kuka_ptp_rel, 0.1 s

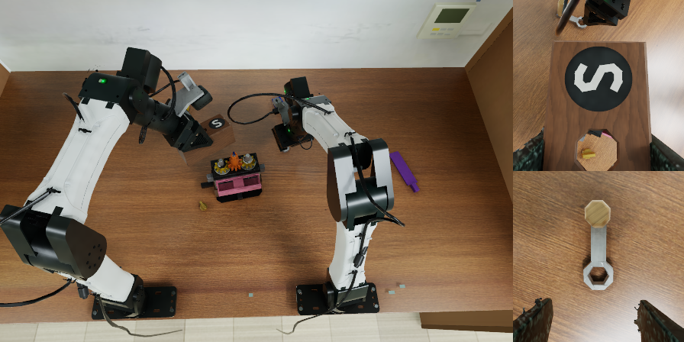R joints 11 117 86 -43 -4 -9, 436 -150 67, 25 12 -96, 36 -93 -2, 56. L joints -14 98 98 -71 35 31, 338 71 261, 13 -63 -77, -79 -53 30, 57. Camera -46 -36 878, 43 -2 -90, -2 -100 2

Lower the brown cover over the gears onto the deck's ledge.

R: PTP_REL {A1 0.02, A2 0.08, A3 -0.09, A4 0.11, A5 0.01, A6 0.01}
R: GRIP(56.7)
L: PTP_REL {A1 -1.73, A2 -0.40, A3 -1.46, A4 2.38, A5 -0.86, A6 2.01}
L: GRIP(16.7)
